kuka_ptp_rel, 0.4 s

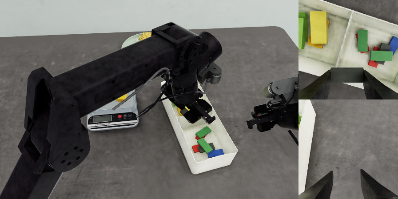R joints -2 57 30 -19 -10 -10, 291 -294 100, 67 12 -73, 18 -98 0, 36. L joints -52 133 129 -70 0 10, 310 -107 100, 11 -21 -97, -89 -45 0, 42. Camera -73 29 609, 65 -6 -76, -10 -100 0

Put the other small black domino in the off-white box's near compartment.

R: GRIP(36.3)
L: PTP_REL {A1 -5.59, A2 8.61, A3 5.87, A4 2.98, A5 -1.25, A6 -3.55}
L: GRIP(0.0)
